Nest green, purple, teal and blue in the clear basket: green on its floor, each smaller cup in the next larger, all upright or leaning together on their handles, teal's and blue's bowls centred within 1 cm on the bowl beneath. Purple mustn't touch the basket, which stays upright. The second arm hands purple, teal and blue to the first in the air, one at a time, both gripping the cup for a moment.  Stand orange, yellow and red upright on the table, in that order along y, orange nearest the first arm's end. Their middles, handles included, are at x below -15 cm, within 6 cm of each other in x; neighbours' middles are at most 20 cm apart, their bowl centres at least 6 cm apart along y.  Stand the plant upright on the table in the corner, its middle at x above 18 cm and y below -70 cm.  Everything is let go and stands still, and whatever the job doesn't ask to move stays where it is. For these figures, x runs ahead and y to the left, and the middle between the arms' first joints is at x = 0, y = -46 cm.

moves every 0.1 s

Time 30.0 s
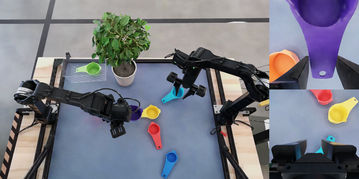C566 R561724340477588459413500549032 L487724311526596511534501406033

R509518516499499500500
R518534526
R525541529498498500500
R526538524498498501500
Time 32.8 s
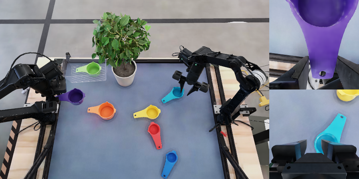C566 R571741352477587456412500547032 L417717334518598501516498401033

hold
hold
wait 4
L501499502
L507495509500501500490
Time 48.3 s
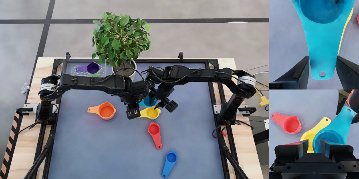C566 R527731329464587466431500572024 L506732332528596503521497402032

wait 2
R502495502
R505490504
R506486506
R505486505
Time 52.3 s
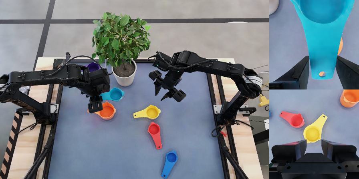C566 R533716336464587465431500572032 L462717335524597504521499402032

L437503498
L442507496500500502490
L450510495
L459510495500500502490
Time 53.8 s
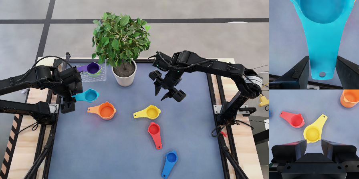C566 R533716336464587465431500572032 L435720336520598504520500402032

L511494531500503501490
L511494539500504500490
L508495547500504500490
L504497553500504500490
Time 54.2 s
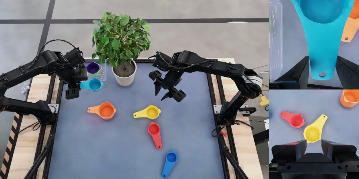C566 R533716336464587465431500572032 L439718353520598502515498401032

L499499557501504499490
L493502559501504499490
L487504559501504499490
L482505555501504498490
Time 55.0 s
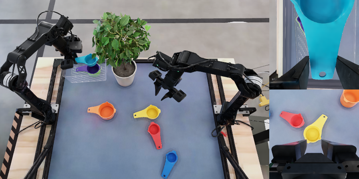C566 R534716336464587465431500572032 L428722390525597501507499400032

L496501507
hold
hold
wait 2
R499502495501497499500
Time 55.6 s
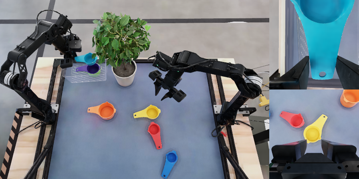C566 R533716335464587465430500572032 L428722391525597501507499400032

R498507482501492499500
R498514464501484499500
R501521446501476498500
R506526433502470497500
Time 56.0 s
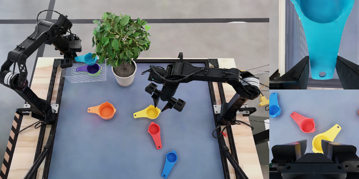C566 R534722319476588459414501552032 L428722391525597501507499400032

R513529426502466496500
R521530424502464496500
R529529426502464497500
R536528432502465498500
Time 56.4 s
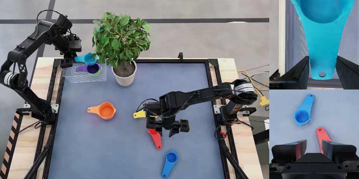C566 R543733290502589455400505505032 L428722391525597501507499400032

R539526442502468498500
R536521454502473498500
R530516467501479499500
R519510481501487499500
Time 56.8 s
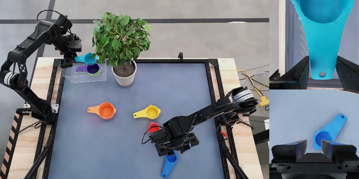C566 R557741273519590461405507471032 L428722391525597501507499400032

R507504494500495500500
hold
hold
hold
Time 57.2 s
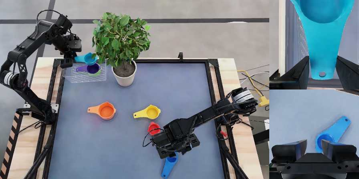C566 R558742272520590461405507468032 L428722391525597501507499400032

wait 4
R500502500 L500506500
R501505500 L500512500
R500507500 L500516500
R500507499 L500516500
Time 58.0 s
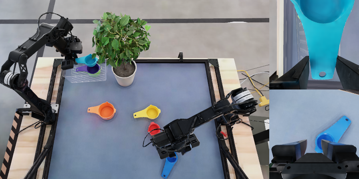C566 R558743272520590461405507468032 L428726391525597501507499400032

R500507500 L500515500
R500508500 L500516500500500499490
R500508500 L500515500
R501506500 L500511499
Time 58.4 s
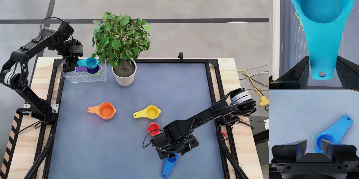C566 R557746272520590461405507468032 L428732391526596501507499400032

R500506500 L500511500
R501508501 L501514500
R500508500 L500515500
R500508501 L500514500
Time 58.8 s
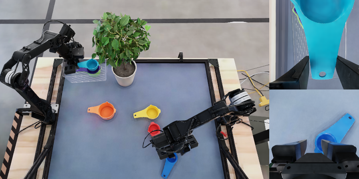C566 R558748272520590461405507468032 L428737391526596501507499400032

R501509500 L500514500
R501506500 L500510500
R500506500 L500509500
R500507500 L500510500
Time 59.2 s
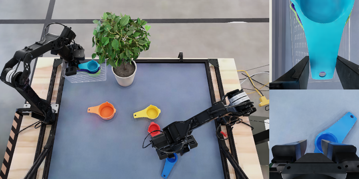C566 R558751272520590461405507468032 L428741391526596501507499400032

R500508500 L500510499
R500508500 L500508499
R500505500500500499469 L500504500500501500514
R501502500500500499469 L500502500500501500513
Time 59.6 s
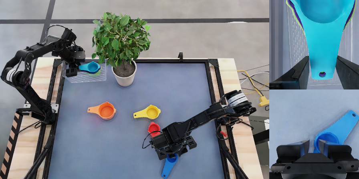C566 R557753272520590461405507468013 L428743391526596501506499400037

R500500500500500500481 L500501500500500500512
hold
hold
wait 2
R501495501 L499494499
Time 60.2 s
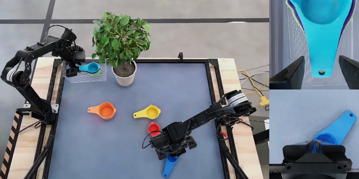C566 R557753272520590461405507468005 L428743391527596501506499400044

R501489500 L499488499
R500487499 L500487501
R499486499 L500487500
R498485499 L500486500
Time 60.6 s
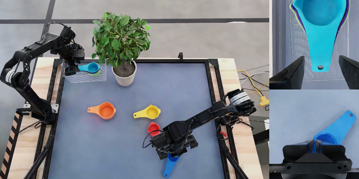C566 R558748272520590461406507468005 L428739391526596501506499400044

R498483500 L500484500
R499484500 L501485500
R499484499 L500484500
R500484499 L500485500
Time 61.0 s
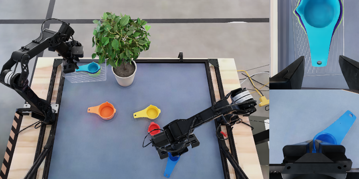C566 R558743272520590461406508468005 L428733391526596501506499400044

R499483500 L500484500
R500484500 L500484501
R499484500 L500484501
R499486499 L500488500
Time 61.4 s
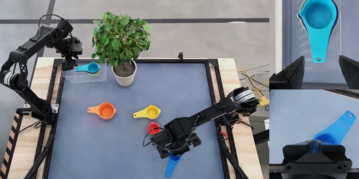C566 R558737272521590461406508468005 L428727391526596501506499400044

R499492499 L501494500
R500498499 L500498500
R499499500
hold
R499498499
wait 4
R492500504500504500497
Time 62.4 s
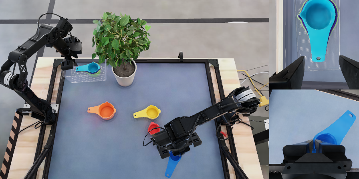C566 R557735272520590461405507468005 L428726391527596501506499400044

R474499514499512501497
R451497531498524502497
R433495548497534504497
R427494564497539504497
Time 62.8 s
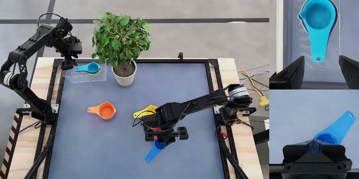C566 R537734286501589455400503503005 L428726391527596501506499400044

R432494576497540504497
R443494579497537504497
R459495570497529503497
R476497546498518502497
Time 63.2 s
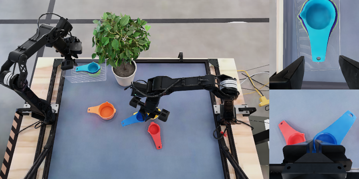C566 R516733314476587457412500548005 L428726391527596501506499400044

R491499519499507501497
R498501503
hold
hold
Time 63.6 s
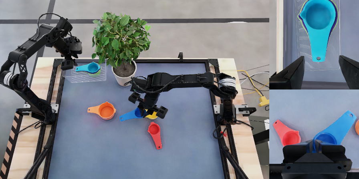C566 R515733317474587457414499551005 L428726391527596501506499400044

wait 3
L502499495
L505493481499499501500
L508487461
L508484445498498502500
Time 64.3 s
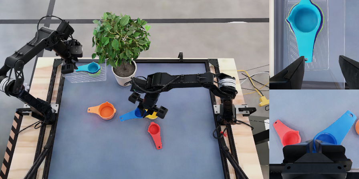C566 R515733317474587457414500551005 L430722381525597501507499400044

L504486432497498503500
L497489427498497503500
L488494427499496503500
L481500432499497503500
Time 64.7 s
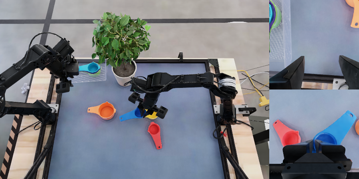C566 R515733317474587457414499551005 L428717353521598500511498401044

L477505442499497502500
L476508454499497501500
L480509468
L487506481
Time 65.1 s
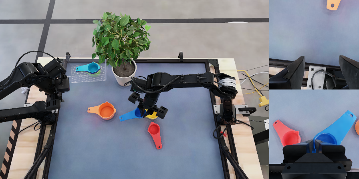C566 R515733317474587457414499551005 L419719336519598501515498401044

L494503493
L498501499
hold
hold
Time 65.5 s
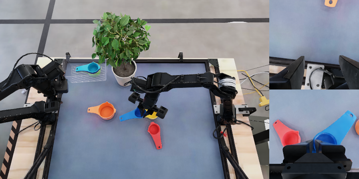C566 R515733317474587457414499551005 L418720335519598501515498401044

hold
L503499500
L511495504500499501500
L522491508
L534488510501498500500
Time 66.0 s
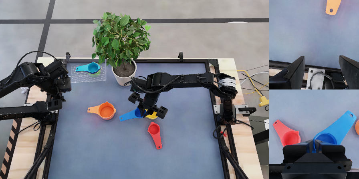C566 R515733317474587457414499551005 L424717337520598502515499401044

L547487508501497499500
L558488505501497498500
L568492499501497498500
L574496490501497498500
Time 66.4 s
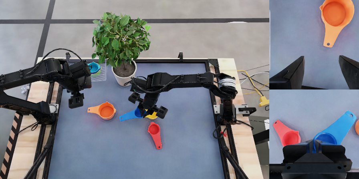C566 R515733317474587457414499551005 L448714338520598504519500402044

L576501481500497498500
L575506472500497497500
L570511465500497496500
L561514461500498497500
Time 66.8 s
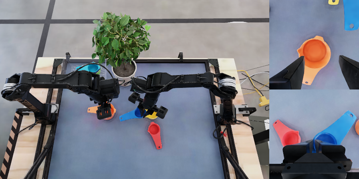C566 R515733317474587457414499551005 L477718326523597506523500403044

L549514463499497497500
L535511469499498497500
L521508481
L509504492
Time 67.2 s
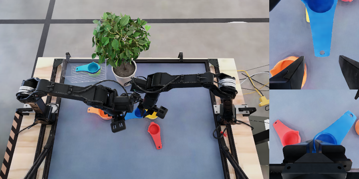C566 R515733317474587457414499551005 L489722316525597506525499403044

L502501499
hold
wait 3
L502505500499499500500
L505511500
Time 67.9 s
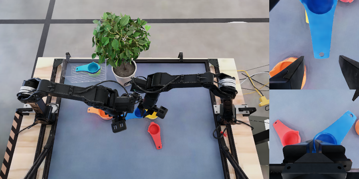C566 R515733317474587457414499551005 L490724316526596506525499403044

L506511500498499499500
L506512500
L506512500499498499500
L504510500
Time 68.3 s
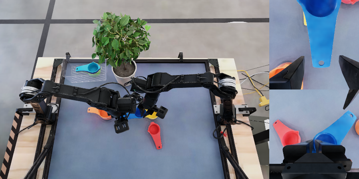C566 R515733317474587457414499551005 L492728316527596504527497404044

L503510500
L504511500
L504512501
L503511501
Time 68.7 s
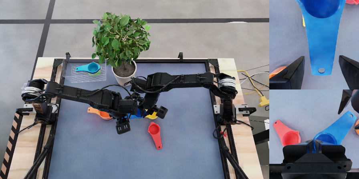C566 R515733317474587457414499551005 L494733316527596505528497404044

L502507501500500501460
L501502500500500500460
L501500500500500500469
L499501500500501500470
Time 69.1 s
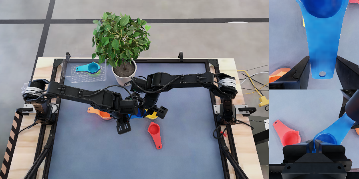C566 R515733317474587457414500551005 L494734316526596505528497404031

L500499500500500500470
L500500500500500500470
hold
hold
